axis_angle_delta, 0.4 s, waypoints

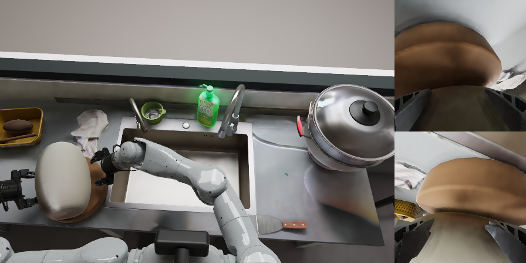R 345 399 106, -14 78 -61, -94 -29 -15, 79. L 276 584 110, 38 -53 -75, 89 42 16, 79. Camera -3 -29 1193, 46 1 -89, 5 -100 1

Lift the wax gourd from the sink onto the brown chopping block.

right position: 0.9 -2.4 4.0; rotation: -0.18 0.09 0.98 0.6
left position: -1.1 2.4 3.8; rotation: 0.77 -0.41 0.49 4.0
